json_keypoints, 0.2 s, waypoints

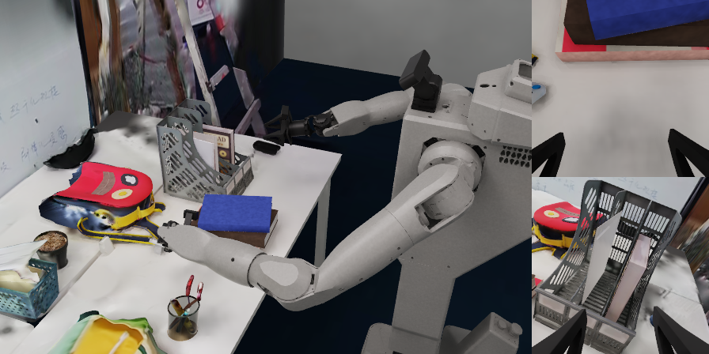R 665 -295 262, 95 21 -21, 27 -91 31, 56. L 720 213 95, 6 -64 -77, -100 -10 0, 89. Base. Camera -37 1471 1360, 31 -77 -56, -93 -37 0
{"right": {"points": [550.8, -320.1, 286.5, 655.1, -259.8, 249.9, 675.7, -329.4, 273.2]}, "left": {"points": [712.1, 289.9, 186.4, 665.5, 207.6, 94.6, 773.7, 218.4, 94.4]}, "base": [0.0, 0.0, 0.000]}

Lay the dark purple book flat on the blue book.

{"right": {"points": [556.1, -315.2, 292.9, 660.3, -261.4, 247.5, 677.0, -333.2, 263.3]}, "left": {"points": [711.9, 290.1, 186.4, 665.0, 207.7, 94.7, 774.0, 218.6, 94.6]}}
